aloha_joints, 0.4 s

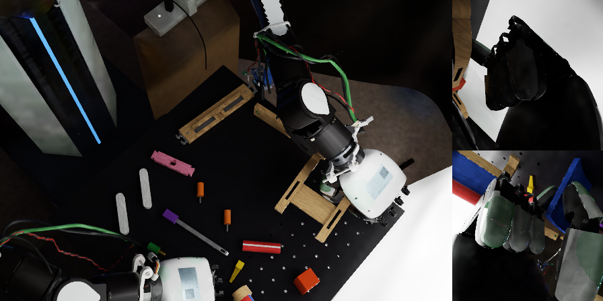R joints -27 -71 93 -83 32 12, 509 -159 45, -34 38 -86, -74 -67 0, 7, tips 39 87 67, 39 55 71, 24 75 5, 40 72 -8, 55 70 -20. L joints 12 -91 105 60 37 -5, 625 134 92, -1 -30 -95, 99 13 -5, 15, tips 19 -92 79, 18 -50 80, 14 -73 18, 31 -73 7, 48 -74 -3. Camera 647 -201 913, -28 30 -91, 73 68 0
[0.212, -1.594, 1.825, 1.045, 0.645, -0.083, 0.16, 0.019, -0.092, 0.079, 0.018, -0.050, 0.080, 0.014, -0.073, 0.018, 0.031, -0.073, 0.007, 0.048, -0.074, -0.003, -0.473, -1.231, 1.631, -1.444, 0.561, 0.204, 0.07, 0.039, 0.087, 0.067, 0.039, 0.055, 0.071, 0.024, 0.075, 0.005, 0.040, 0.072, -0.008, 0.055, 0.070, -0.020]

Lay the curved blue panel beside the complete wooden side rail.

[0.018, -1.517, 1.721, 0.812, 0.683, 0.307, 0.00, 0.019, -0.092, 0.079, 0.018, -0.050, 0.080, 0.014, -0.073, 0.018, 0.031, -0.073, 0.007, 0.048, -0.074, -0.003, -0.473, -1.231, 1.631, -1.444, 0.561, 0.204, 0.00, 0.039, 0.087, 0.067, 0.039, 0.055, 0.071, 0.024, 0.075, 0.005, 0.040, 0.072, -0.008, 0.055, 0.070, -0.020]
